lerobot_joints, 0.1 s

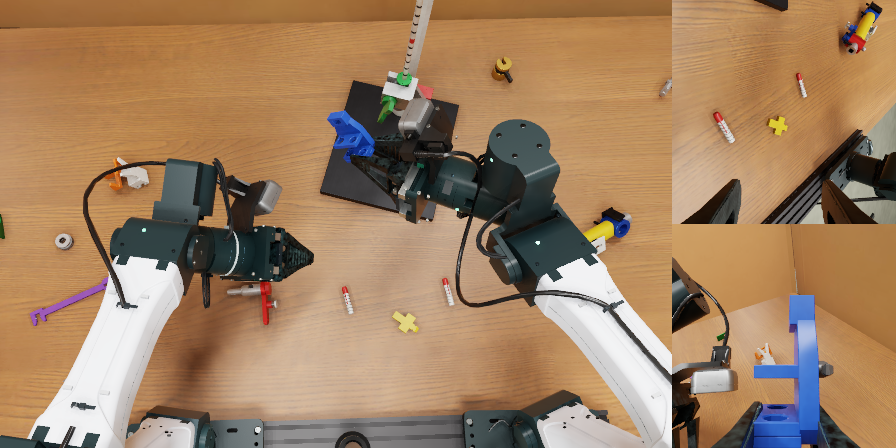R joints 23 75 53 8 -41 -3, 329 -1 316, 45 87 -19, 88 -47 -10, 24. L joints -10 76 54 -51 46 -7, 239 87 180, 8 -75 -66, -19 -66 72, 40. Camera 34 43 928, 32 -1 -95, -3 -100 0
{"right_j1.pos": 22.5, "right_j2.pos": 75.0, "right_j3.pos": 53.0, "right_j4.pos": 7.5, "right_j5.pos": -40.8, "right_j6.pos": -3.3, "right_grip.pos": 26, "left_j1.pos": -9.7, "left_j2.pos": 76.2, "left_j3.pos": 53.5, "left_j4.pos": -50.7, "left_j5.pos": 45.7, "left_j6.pos": -7.3, "left_grip.pos": 43}

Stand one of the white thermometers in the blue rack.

{"right_j1.pos": 23.0, "right_j2.pos": 73.7, "right_j3.pos": 47.2, "right_j4.pos": 15.9, "right_j5.pos": -41.1, "right_j6.pos": -1.1, "right_grip.pos": 0, "left_j1.pos": -11.0, "left_j2.pos": 74.2, "left_j3.pos": 47.2, "left_j4.pos": -51.2, "left_j5.pos": 44.2, "left_j6.pos": -0.8, "left_grip.pos": 43}
